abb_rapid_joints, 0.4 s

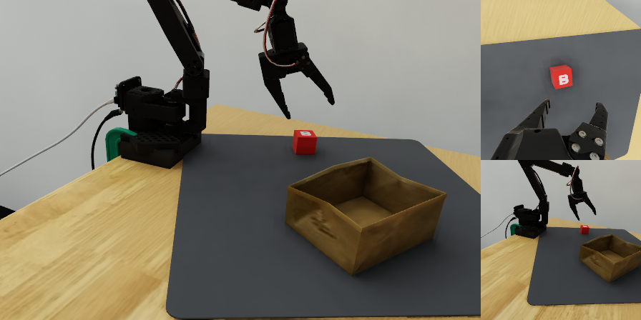R joints -24 -30 43 61 -2, 164 72 76, 26 12 -96, 91 32 28, 55. Camera 279 -501 263, -30 85 -43, 93 35 6
MoveAbsJ [-23.9,-30.0,43.2,60.5,-1.6], vmax, fine, tool0;
g_MoveTo 54.8;

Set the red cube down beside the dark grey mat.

MoveAbsJ [-27.7,-23.3,40.8,59.4,-2.5], vmax, fine, tool0;
g_MoveTo 54.2;
